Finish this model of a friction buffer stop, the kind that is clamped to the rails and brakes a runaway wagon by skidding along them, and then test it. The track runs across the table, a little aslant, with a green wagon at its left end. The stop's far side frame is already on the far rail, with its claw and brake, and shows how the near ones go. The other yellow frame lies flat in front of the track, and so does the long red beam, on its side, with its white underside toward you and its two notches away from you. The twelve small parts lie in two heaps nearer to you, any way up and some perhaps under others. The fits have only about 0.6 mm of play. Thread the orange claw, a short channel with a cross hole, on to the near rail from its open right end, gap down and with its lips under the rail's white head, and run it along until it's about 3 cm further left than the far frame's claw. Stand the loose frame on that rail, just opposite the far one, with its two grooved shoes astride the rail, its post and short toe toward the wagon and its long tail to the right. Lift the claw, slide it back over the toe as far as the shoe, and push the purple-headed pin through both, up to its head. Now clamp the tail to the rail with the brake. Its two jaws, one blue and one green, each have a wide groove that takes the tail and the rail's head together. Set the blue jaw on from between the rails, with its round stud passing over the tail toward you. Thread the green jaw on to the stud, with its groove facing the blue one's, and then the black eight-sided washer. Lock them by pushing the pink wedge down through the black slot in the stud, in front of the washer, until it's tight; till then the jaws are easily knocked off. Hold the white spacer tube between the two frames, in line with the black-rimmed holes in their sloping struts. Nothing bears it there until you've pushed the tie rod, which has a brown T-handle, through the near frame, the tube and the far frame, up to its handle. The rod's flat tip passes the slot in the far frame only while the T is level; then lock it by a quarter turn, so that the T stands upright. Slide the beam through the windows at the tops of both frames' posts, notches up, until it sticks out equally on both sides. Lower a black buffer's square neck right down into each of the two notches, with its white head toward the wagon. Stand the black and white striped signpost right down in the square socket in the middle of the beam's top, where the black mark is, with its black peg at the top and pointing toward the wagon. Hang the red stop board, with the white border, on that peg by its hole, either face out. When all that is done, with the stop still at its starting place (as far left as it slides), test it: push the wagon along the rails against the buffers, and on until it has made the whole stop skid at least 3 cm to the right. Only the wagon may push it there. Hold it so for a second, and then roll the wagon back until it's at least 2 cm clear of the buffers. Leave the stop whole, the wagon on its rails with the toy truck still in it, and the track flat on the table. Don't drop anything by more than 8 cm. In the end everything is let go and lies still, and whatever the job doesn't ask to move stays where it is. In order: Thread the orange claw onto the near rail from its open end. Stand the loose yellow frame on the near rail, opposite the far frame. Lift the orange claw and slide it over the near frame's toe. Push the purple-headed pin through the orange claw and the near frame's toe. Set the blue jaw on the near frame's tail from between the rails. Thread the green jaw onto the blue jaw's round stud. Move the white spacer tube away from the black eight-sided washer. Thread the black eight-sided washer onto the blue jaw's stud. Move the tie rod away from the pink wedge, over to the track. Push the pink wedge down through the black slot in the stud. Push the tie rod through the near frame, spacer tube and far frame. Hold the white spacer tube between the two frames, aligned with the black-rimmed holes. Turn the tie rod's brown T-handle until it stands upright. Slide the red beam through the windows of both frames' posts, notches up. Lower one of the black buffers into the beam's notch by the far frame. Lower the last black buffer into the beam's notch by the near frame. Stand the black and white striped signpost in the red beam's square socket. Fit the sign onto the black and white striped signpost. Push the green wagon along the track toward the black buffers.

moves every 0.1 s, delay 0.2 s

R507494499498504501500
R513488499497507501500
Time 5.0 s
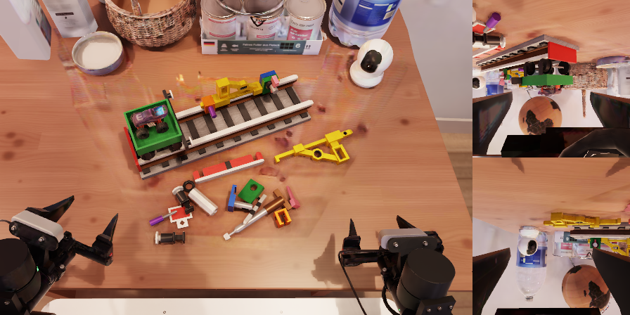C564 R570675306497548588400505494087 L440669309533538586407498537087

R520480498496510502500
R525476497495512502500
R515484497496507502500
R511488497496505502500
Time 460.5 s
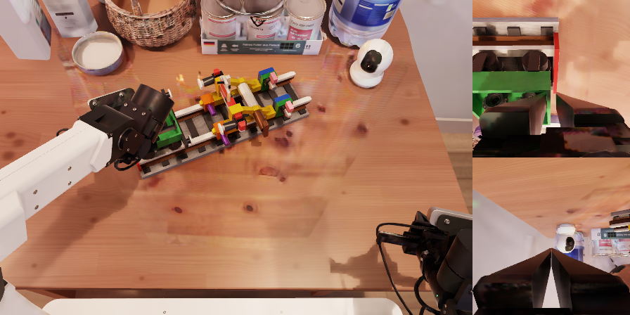C564 R584661304515557581402500519000 L452674345477585548409498459008

hold
hold
L508499503
L515499506
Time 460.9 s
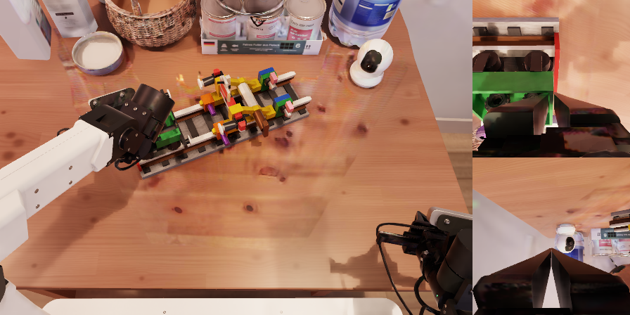C564 R584661304515557581402500519000 L452674345477585548409498459005

L519500507500501499500
L519500508
L518500508
L518500507
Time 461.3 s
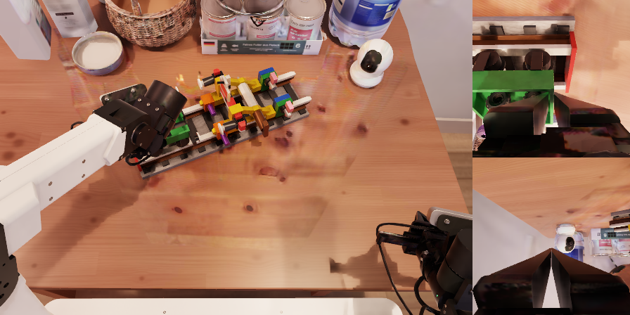C564 R584661304515557581402500519000 L457674348478584549408499460005

L516500506
L515501506
L512501504
L510501503
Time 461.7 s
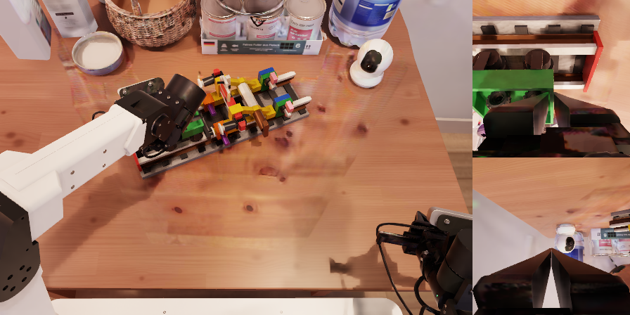C564 R584661304515557581402500519000 L464673351478585549408499460005

L509500503
L509501503
L512501504
L515500505
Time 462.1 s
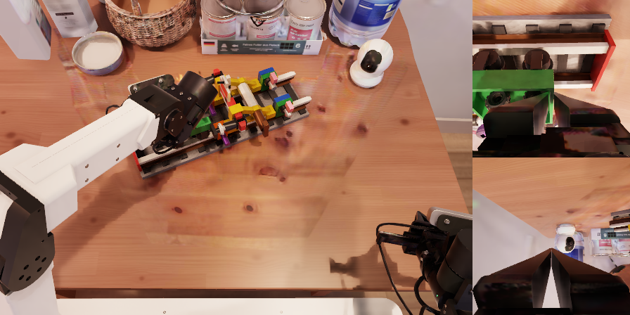C564 R584661304515557581402500519000 L467673353476584548409497460005

L519500506501501496500
L521500508502501495500
L521500508503501493500
L521500508503501493500
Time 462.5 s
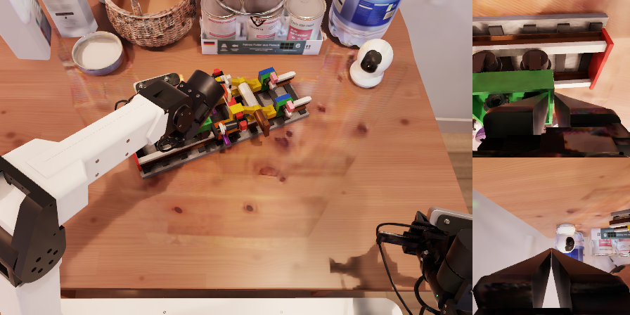C564 R584661304515557581402500519000 L467674353471584546409492459006

L522500508503502493500
L522499508503502493500
L522499508502502493500
L523500509502501493500
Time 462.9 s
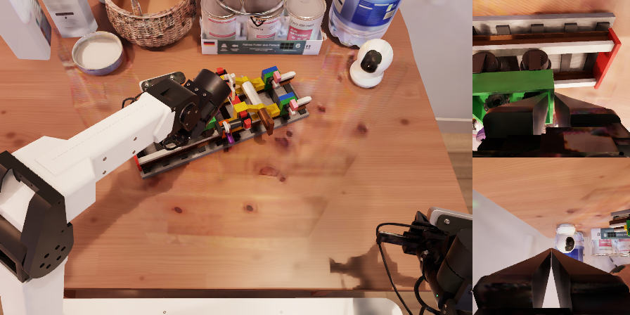C564 R584661304515557581402500519000 L469674354471584547409492458006

L522500508503501493500
L519499507503502493500
L517499506503502493500
L517500506503502493500
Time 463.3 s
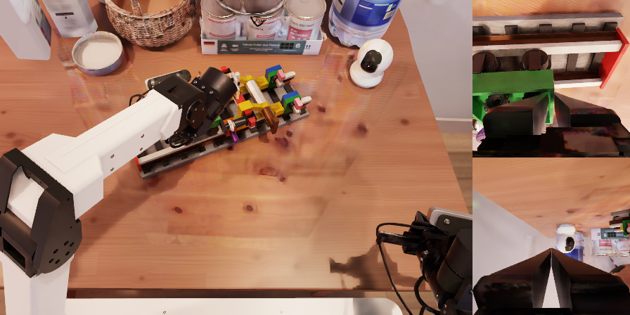C564 R584661304515557581402500519000 L472674355471584546409492458006

L516500506503502493500
L516500506503502493500
L514500505502501494500
L510500503501501496500
